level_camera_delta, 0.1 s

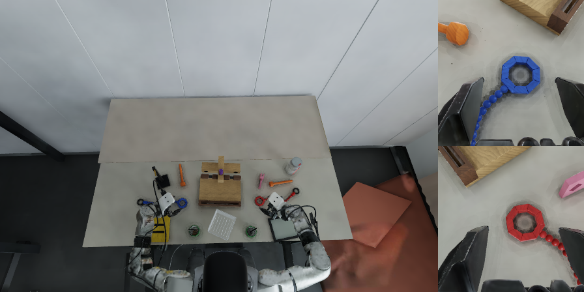R 217 1056 229, -57 69 45, 63 1 78, 61. L -183 1061 229, 60 69 41, 57 0 -82, 61. Camera 1104, 1 90 44, 100 -1 0

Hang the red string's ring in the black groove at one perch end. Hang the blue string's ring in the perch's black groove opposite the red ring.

R500513506500486498501 L510520503499505500501
